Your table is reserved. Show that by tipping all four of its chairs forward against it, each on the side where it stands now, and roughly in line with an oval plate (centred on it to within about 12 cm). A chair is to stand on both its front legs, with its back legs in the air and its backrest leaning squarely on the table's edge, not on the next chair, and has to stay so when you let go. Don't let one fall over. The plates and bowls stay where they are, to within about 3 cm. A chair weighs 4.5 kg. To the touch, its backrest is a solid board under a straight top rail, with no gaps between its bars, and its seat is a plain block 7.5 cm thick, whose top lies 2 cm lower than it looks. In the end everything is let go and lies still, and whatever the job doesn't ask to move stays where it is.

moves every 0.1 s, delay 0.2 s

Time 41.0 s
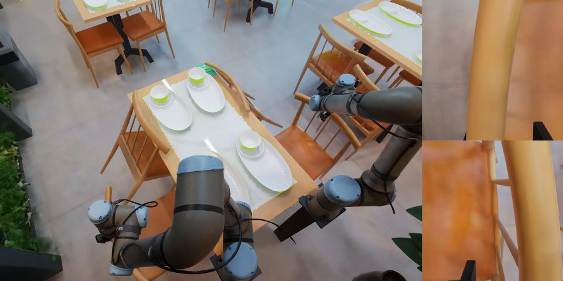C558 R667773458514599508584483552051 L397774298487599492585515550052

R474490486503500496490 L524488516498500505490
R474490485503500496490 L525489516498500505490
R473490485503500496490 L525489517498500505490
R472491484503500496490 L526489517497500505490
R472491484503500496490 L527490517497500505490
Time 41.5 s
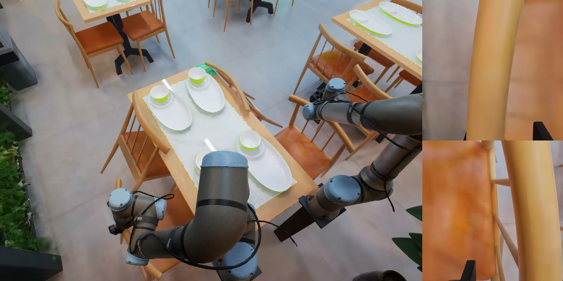C558 R656769450520597512582476551051 L409770305481597489584522549052

R471492483503500496490 L527490518498500505490
R471492483503500496490 L527491518498500505490
R471493483504500495490 L528491518498500505490
R470493483504500495490 L528492518497500505490
R470494483504500495490 L529492518497500505490
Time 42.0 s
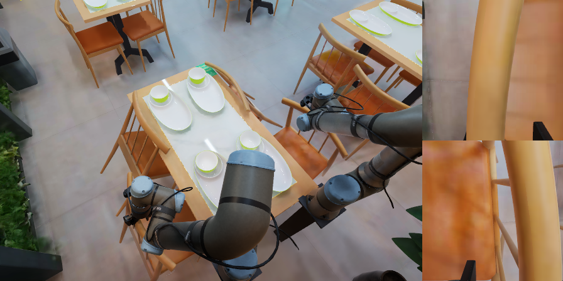C558 R642766442527595516581469550052 L422767312475596485583530548052

R470494482503500496514 L528493518497500505514
R470494483503500496500 L529493519498500505500
R470494482503500496500 L528493518498500505500
R471494482503500496500 L529492518498500505500
R471495481502500496490 L530494518498500504490
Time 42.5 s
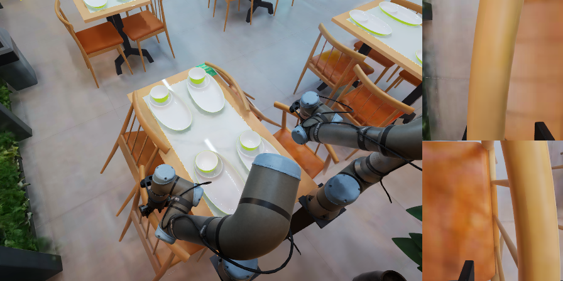C558 R629764434533592521578461549066 L435764321468593481580537547066

R470495482502500496490 L531494518498500504490
R470496482502500495490 L531495518498500504490
R470497482503500495500 L531495518497500504500
R470497481503500495500 L530496518497500505500
R470497482503500496500 L530496518497500505500
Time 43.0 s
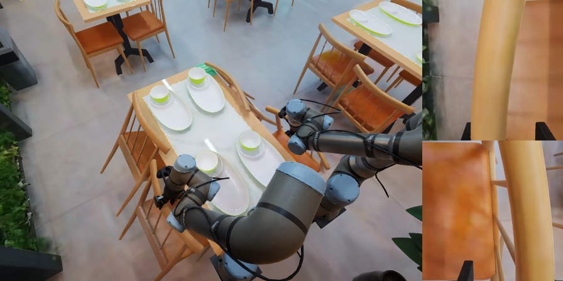C558 R615762425539589524575454547056 L449761328462590477578544545056

R470498482503500496500 L530496518498500505500
R470498482503500496500 L530497518498500504500
R470499482503500496500 L528497518498500504500
R472499483502500496500 L526498517498500504500
R477500487502500497500 L521499514498500503500
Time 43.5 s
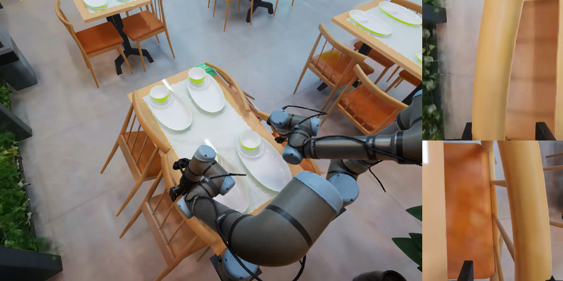C558 R601761417545585528572447545056 L462760336456586474574551543056

R481500489502500497500 L518499511
R488501494501500498508 L511499507499500502509
R492500496501500499508 L508499505500500502509
R497500498500500500508 L503499503500500501509
R498500499 L502499502
